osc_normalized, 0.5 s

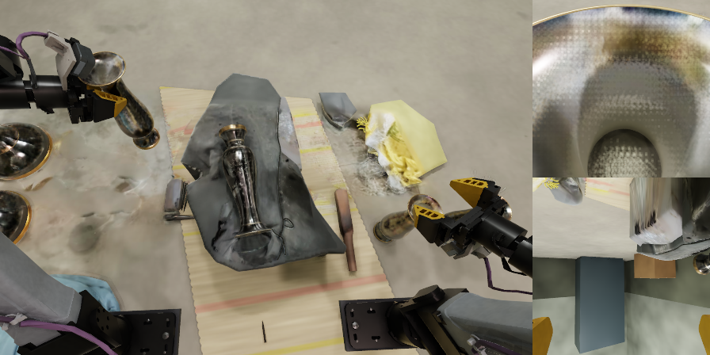R 212 -347 388, 76 42 -49, -48 88 0, 92. L 446 278 433, 38 -79 -47, -90 -44 1, 48. Camera 55 1 887, 39 -4 -92, -4 -100 2

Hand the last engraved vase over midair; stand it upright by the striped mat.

[0.157, 0.413, 0.248, 0.002, 0.002, 0.468, -1.00, -0.607, -0.294, 0.427, 0.002, -0.006, 0.026, 0.40]
